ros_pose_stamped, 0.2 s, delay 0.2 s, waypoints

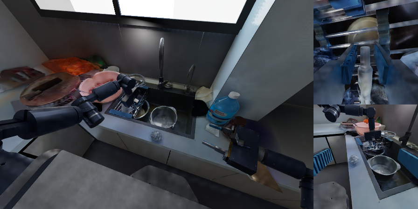R 407 -134 214, 28 93 -22, 96 -29 0, 92. L 650 380 -59, 11 -10 -99, -98 16 -12, 24. Base. Head 17 50. Camera 149 24 661, 61 20 -77, 30 -95 -1
right_pose: {position: {x: 0.4072, y: -0.1341, z: 0.2142}, orientation: {x: -0.627, y: -0.464, z: -0.501, w: 0.374}}
right_gripper: {position: 0.0916}
left_pose: {position: {x: 0.6497, y: 0.3798, z: -0.0593}, orientation: {x: -0.645, y: 0.761, z: -0.071, w: 0.009}}
left_gripper: {position: 0.0235}
base: {forward: 0.0000, left: 0.0000, turn_left: 0.000}
head: {pan: 0.300, tilt: 0.878}

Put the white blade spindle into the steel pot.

right_pose: {position: {x: 0.4072, y: -0.1341, z: 0.2141}, orientation: {x: -0.633, y: -0.463, z: -0.498, w: 0.370}}
right_gripper: {position: 0.0915}
left_pose: {position: {x: 0.6496, y: 0.3795, z: -0.0593}, orientation: {x: -0.648, y: 0.758, z: -0.074, w: 0.010}}
left_gripper: {position: 0.0000}
head: {pan: 0.296, tilt: 0.875}
